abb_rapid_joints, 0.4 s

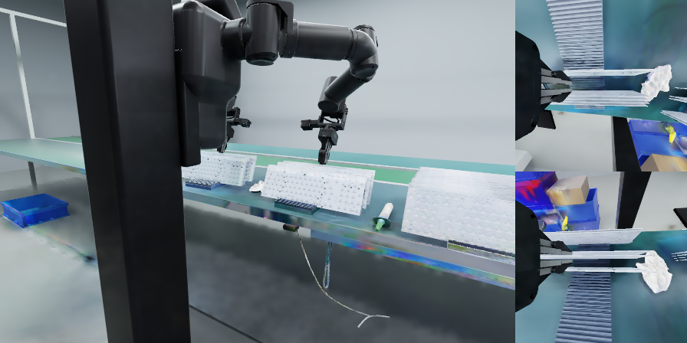R joints -90 -49 110 -97 -20 45 84, 376 -273 139, -48 1 -88, 88 -3 -48, 10. L joints -90 46 -110 -92 21 47 -83, 397 259 139, -45 -4 -89, -89 -7 46, 10. Camera -649 -621 321, 83 52 -21, 54 -84 0
T_ROB_R: MoveAbsJ [-89.7,-49.1,110.0,-96.6,-20.1,45.4,84.1], vmax, fine, tool0;
T_ROB_R: g_MoveTo 10.0;
T_ROB_L: MoveAbsJ [-90.3,46.4,-109.7,-92.3,21.3,47.1,-83.5], vmax, fine, tool0;
T_ROB_L: g_MoveTo 9.9;

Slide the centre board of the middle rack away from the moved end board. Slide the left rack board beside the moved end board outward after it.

T_ROB_R: MoveAbsJ [-89.9,-49.3,110.4,-97.4,-20.3,46.0,85.1], vmax, fine, tool0;
T_ROB_R: g_MoveTo 9.2;
T_ROB_L: MoveAbsJ [-90.6,47.2,-110.1,-93.7,21.7,47.5,-84.5], vmax, fine, tool0;
T_ROB_L: g_MoveTo 10.1;
